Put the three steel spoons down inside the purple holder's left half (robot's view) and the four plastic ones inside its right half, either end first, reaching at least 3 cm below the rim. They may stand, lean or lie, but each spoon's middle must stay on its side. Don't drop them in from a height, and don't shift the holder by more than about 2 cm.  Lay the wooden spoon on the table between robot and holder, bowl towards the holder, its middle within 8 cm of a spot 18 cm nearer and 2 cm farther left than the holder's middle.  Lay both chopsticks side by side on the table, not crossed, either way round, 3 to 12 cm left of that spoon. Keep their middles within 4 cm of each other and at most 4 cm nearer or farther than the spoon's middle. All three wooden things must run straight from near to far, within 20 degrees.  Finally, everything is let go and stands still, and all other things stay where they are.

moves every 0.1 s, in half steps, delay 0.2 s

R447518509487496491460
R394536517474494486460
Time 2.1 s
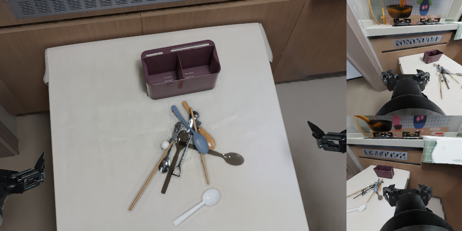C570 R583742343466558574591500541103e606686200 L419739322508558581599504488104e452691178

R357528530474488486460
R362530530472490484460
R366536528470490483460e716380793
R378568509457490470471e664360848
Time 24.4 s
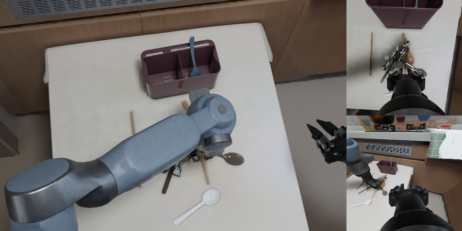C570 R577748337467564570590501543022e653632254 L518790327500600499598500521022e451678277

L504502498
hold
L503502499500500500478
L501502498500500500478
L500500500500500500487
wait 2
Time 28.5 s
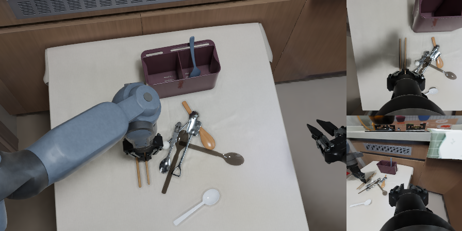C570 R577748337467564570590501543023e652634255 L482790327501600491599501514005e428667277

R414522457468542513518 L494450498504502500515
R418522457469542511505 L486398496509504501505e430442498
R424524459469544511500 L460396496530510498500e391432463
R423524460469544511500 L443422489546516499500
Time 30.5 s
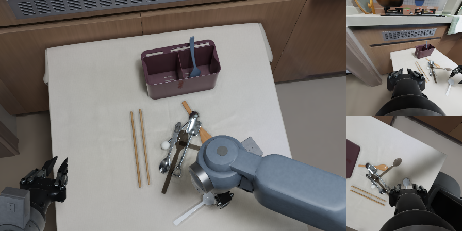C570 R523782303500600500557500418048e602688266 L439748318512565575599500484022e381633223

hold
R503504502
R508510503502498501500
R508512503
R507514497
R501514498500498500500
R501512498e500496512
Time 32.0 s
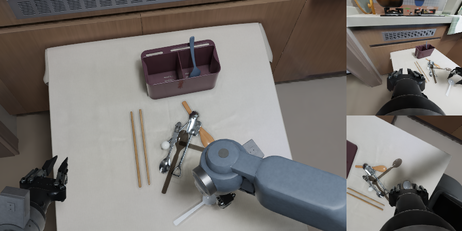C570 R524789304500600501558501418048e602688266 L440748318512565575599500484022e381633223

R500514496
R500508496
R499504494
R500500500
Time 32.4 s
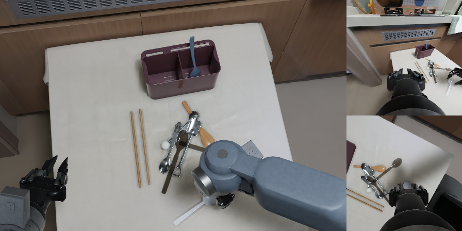C570 R524790305500600501558501418048e601688266 L440748318512565575599500484022e381633223

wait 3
R500500500500500500479
R500500500500500500479
R500500500500500500485
R501502498500500500495
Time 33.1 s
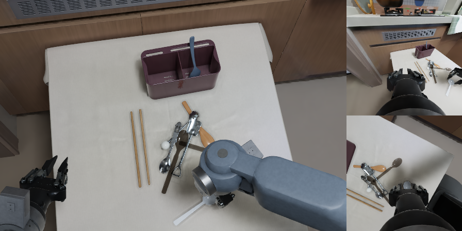C570 R524790305500600501558501418038e601688266 L440748318512565575599500484022e381633223

R501502498500500500495
R501502498500500500495
R501476498500500500505
R501450498
R495434504
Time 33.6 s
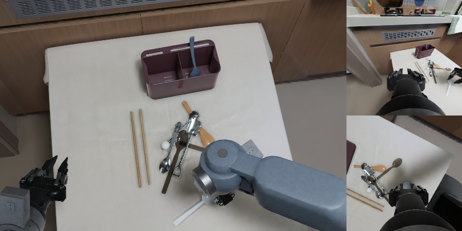C570 R525789304501600500558500418033e602688267 L440748318512565575599500484022e381633223

R491432506
R493458507
R494482506
R498496503
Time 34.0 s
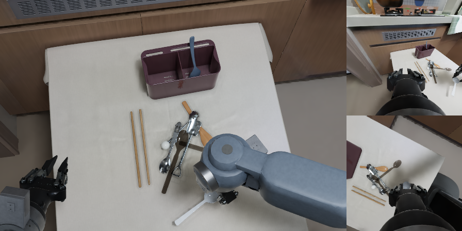C570 R525779304500600500558500418033e605686268 L440748318512565575599500484022e381633223

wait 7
R498472548518488490500
R495442594536474480500
R482424614543468478500
R485428609541468477500
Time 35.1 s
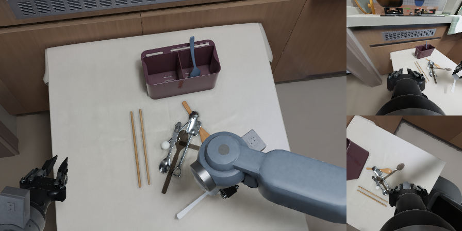C570 R525773314507599514565506424033e603683274 L440748318512565575599500484022e381633223

R486430610541468477500
R488430611541468477500
R490432612541468477500e481480533
R493434614541470477500e486484526
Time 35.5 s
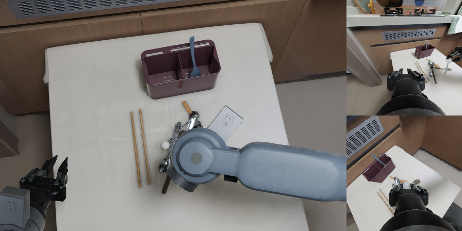C570 R522757338516587546582514444033e597678286 L440748318512565575599500484022e381633223

R496440614541470477500
R493442622541470477500
R497448627539470475500
R500450630541472474500e498490511
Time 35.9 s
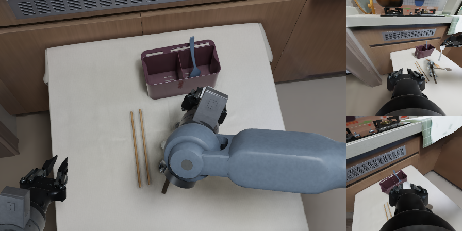C570 R520743362515566574594513469033e595674292 L440748318512565575599500484022e381633223

R503466628539472475500e496502500
R505486618537474476500
R511538576524484482500
R510578537511494490500
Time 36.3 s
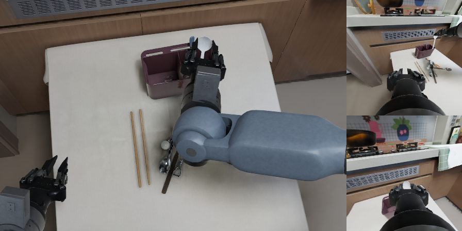C570 R518735385507542590599505490033e593672294 L440748318512565575599500484022e381633223

R507596504e461546468
R510594495e463546462
R512576493
R508558495
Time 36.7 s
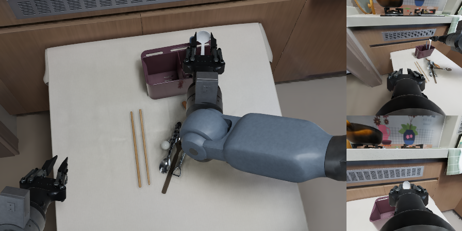C570 R518749393504534594600500496033e586677291 L440748318512565575599500484022e381633223

R507544497
R505540496
R505526496
R504512498
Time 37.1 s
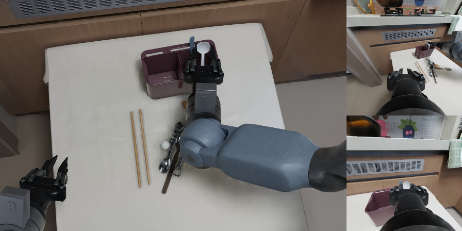C570 R519758392504534594600500496033e582681288 L440748318512565575599500484022e381633223

R501506498
R501504498
R501504498
hold
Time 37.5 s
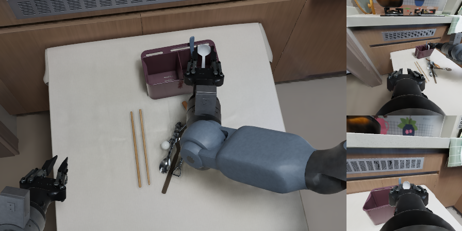C570 R519759392505534594600499495033e581681288 L440748318512565575599500484022e381633223

hold
hold
hold
R500500500500500500514
R500500500500500500512
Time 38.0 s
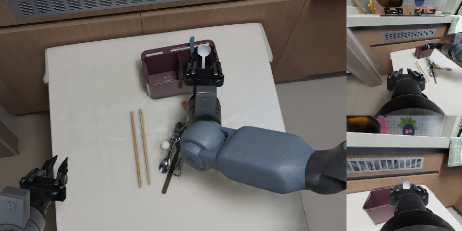C570 R519760392505534594600499495033e581681287 L440748318512565575599500484022e381633223

R500500500500500500509
hold
hold
hold
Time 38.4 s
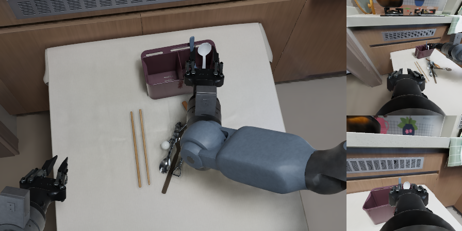C570 R519760392505534594600499495044e582681287 L440748318512565575599500484022e381633223

hold
R498470451500498500500
R493440403499496497500
R475460401497474486500
R460488425493456477500e574480493
R482506450493454470500e570474498
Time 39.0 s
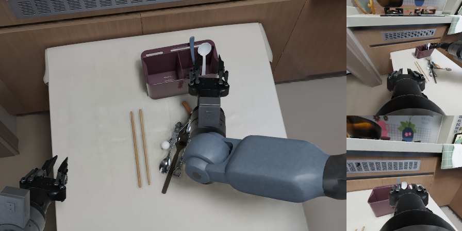C570 R520754381503534594600495499044e590680287 L440748318512565575599500484022e381633223

R481508455493454470500
R479508458494452468500
R482506462496452469500
R483506460496454469500
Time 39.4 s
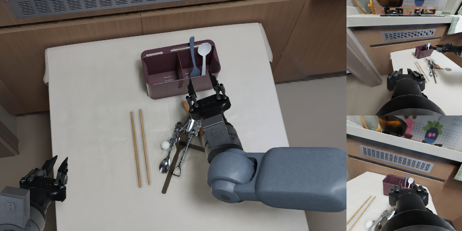C570 R514756368477542588589473536044e603673288 L440748318512565575599500484022e381633223

R483508460494454468500
R480506461494454468500e532458516
R483504463496454469500e528458516
R485508460495454471500
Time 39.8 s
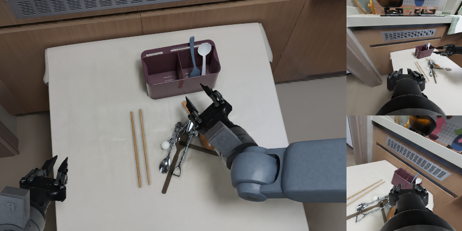C570 R510759360460553575563456564044e610663293 L440748318512565575599500484022e381633223

R486508463496454469500
R485506464496454469500
R485506464496454469500
R487506465497454467500
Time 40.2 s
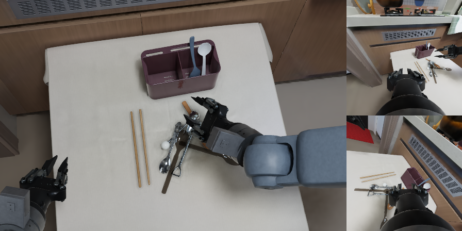C570 R507762350451566557528450582044e612654298 L440748318512565575599500484022e381633223

R483508463495454466500
R480506464494454468500e466458538
R482506465496452469500e460460536
R487510465496454469500
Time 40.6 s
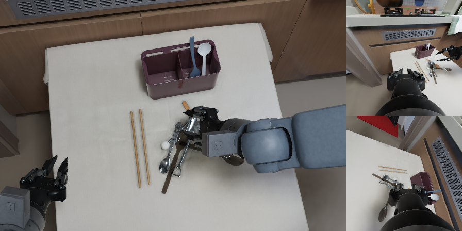C570 R504765341453580537486452587044e606644306 L440748318512565575599500484022e381633223

R487514468497454467500
R486516467499454468500
R485520464496454469500
R484528459496454469500
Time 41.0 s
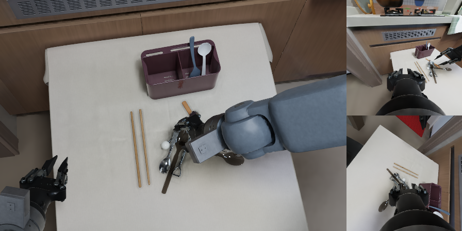C570 R502769332463591519448463577044e593637314 L440748318512565575599500484022e381633223

R483530463499454468500
R485536457497454467500
R481536459496454469500e410524497
R480536461496454469500e418540488
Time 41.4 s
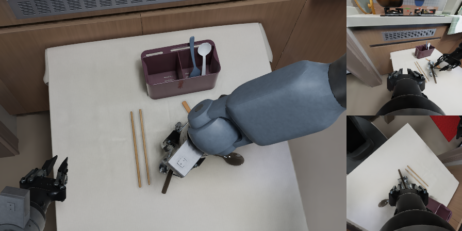C570 R499775323478597507422479558044e576634318 L440748318512565575599500484022e381633223

R481540455494456468500
R483522475497474482500
R493506500502494497500
R505500510
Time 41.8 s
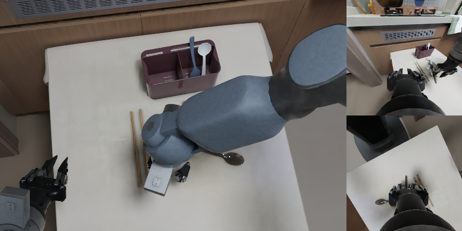C570 R495782312500600499404500529044e558639316 L440748318512565575599500484022e381633223

R501500506
hold
hold
hold
